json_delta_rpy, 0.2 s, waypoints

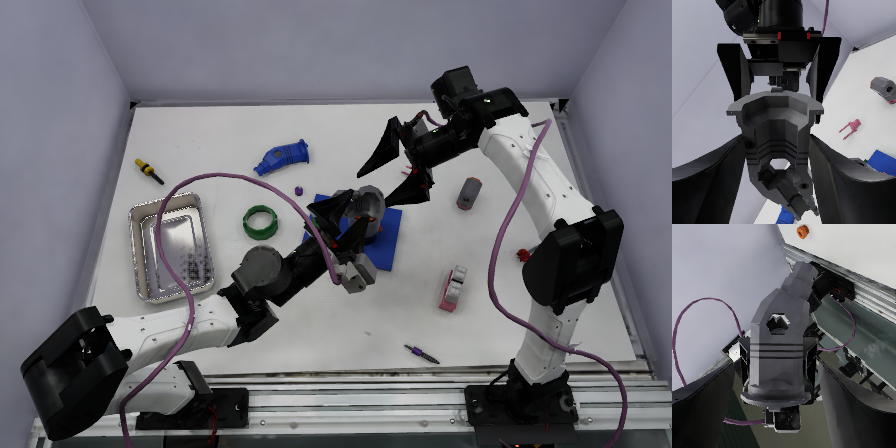R 308 -30 288, -12 85 -51, -39 -51 -76, 70. L 261 4 291, 58 -78 23, -41 -52 -75, 51. Camera -155 47 969, 50 -1 -87, -1 -100 1

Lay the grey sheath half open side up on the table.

{"right": {"position": {"x": 0.4, "y": -7.2, "z": 0.7}, "rotation": {"roll": 0.5, "pitch": 2.1, "yaw": 1.0}}, "left": {"position": {"x": 0.9, "y": -1.1, "z": -3.8}, "rotation": {"roll": 0.6, "pitch": 0.5, "yaw": 0.1}, "grip": 0.12}}
